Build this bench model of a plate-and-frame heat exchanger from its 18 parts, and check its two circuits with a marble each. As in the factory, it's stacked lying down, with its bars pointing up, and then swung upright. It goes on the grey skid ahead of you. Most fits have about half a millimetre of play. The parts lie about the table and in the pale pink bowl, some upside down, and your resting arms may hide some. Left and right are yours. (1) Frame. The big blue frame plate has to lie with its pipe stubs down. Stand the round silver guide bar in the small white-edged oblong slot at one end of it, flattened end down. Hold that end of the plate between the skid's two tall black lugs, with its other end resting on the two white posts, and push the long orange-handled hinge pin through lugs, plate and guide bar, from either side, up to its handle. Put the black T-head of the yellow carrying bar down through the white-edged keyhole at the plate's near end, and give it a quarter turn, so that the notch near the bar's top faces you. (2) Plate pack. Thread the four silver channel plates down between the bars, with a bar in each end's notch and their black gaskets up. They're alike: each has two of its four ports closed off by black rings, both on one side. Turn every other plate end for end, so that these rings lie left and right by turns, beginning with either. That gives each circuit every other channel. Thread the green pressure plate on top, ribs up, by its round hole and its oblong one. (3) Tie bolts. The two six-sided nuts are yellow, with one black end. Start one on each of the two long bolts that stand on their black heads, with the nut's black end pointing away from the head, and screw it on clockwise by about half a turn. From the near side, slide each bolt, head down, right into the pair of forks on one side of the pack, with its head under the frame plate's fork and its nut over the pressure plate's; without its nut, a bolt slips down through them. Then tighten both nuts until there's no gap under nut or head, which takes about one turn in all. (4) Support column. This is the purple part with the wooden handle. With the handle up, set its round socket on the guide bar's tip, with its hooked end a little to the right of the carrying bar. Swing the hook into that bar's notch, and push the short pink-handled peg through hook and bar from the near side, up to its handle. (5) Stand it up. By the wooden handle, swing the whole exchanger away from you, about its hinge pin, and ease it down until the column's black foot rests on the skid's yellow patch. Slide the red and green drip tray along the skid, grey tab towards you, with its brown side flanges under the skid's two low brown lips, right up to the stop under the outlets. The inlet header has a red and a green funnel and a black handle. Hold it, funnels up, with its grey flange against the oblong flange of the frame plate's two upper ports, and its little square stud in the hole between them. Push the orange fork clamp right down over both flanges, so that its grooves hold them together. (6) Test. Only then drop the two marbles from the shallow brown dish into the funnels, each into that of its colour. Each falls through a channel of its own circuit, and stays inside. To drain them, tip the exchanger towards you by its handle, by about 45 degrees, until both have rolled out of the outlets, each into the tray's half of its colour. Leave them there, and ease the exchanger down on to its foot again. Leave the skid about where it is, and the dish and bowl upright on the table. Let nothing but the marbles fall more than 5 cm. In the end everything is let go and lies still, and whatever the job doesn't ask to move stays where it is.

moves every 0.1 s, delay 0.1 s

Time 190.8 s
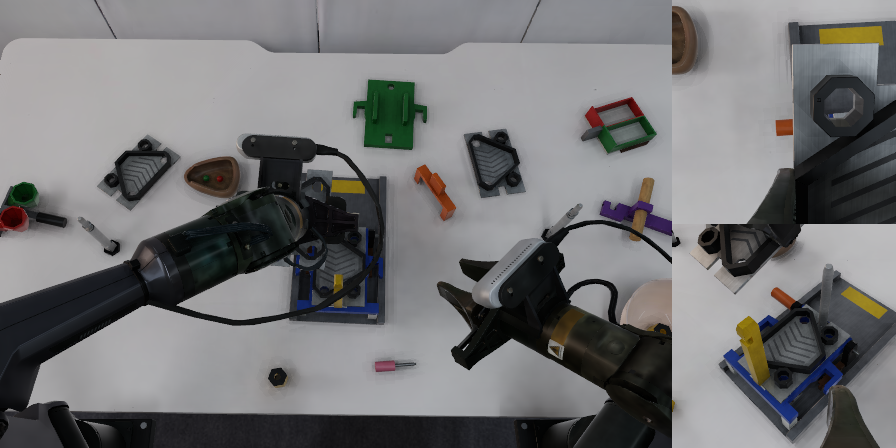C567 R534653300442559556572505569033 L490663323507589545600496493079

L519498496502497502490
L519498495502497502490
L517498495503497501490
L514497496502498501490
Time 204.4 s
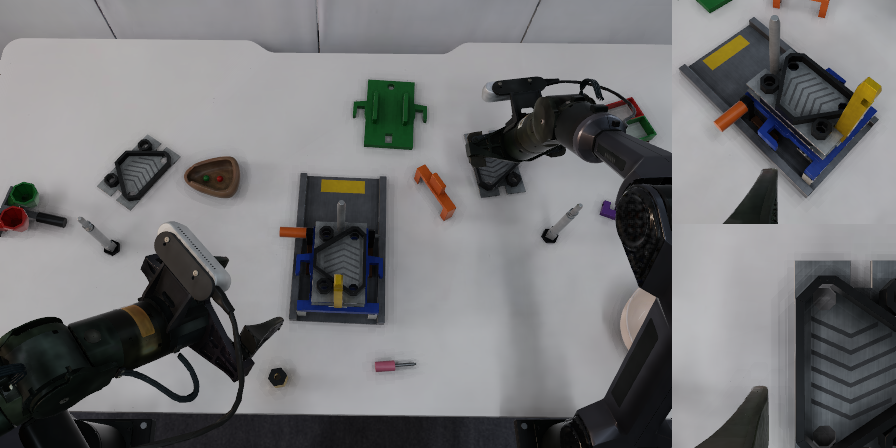C567 R570701370496595532599499515099 L475652294558567546567492426093

R500497502 L494499496507502496500
R500498501 L494500497507502496500
L494500497507503497500
L497500499505502498500
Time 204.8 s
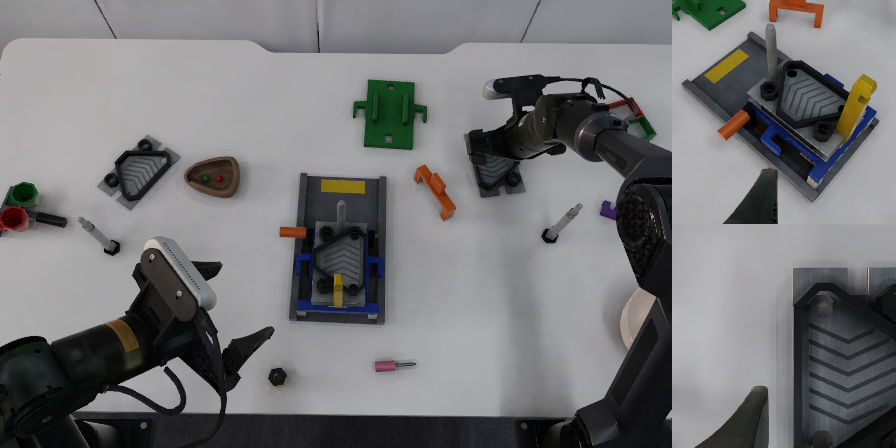C567 R570701371495594533599500515099 L473652292561562548564496423093

L499499500503500497500
L500499501501499497500
L500499502
L500499502
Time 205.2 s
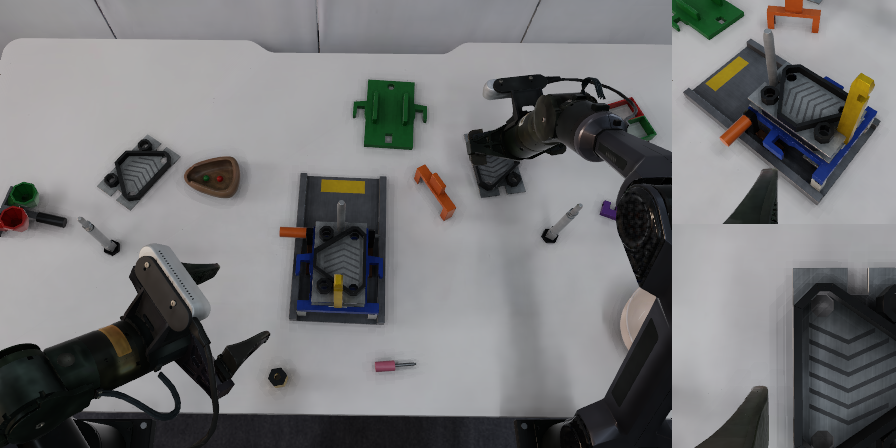C567 R570701371495594533599500515099 L473652292562561549563497422093

L500499502
hold
hold
hold
